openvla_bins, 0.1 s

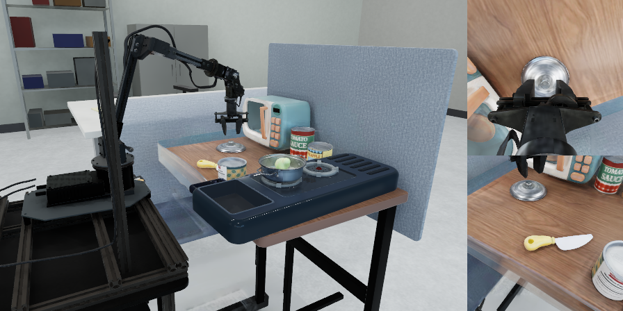R -7 -74 1060, 0 95 32, -100 2 -6, 34. Camera 331, 0 -95 -32

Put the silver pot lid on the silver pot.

128 128 129 128 128 128 154
